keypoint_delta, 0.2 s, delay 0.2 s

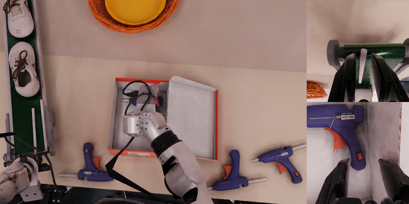R 8 938 266, 29 90 32, 96 -26 -13, 36. L -315 922 156, -8 89 45, -99 0 -17, 16. Camera 1002, 0 95 32, 100 0 0

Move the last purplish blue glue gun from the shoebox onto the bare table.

R497505499512495505502497500 L500500500500500500500500500
